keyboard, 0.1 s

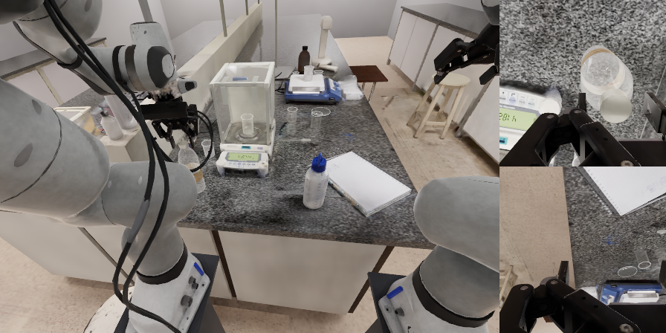R 460 225 523, 6 87 48, -98 -3 18, 88. L -252 416 622, -1 100 0, -100 -1 -3, 58. Camera 629, -5 65 76, 100 7 0

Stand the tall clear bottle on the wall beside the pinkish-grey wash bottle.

L> x40
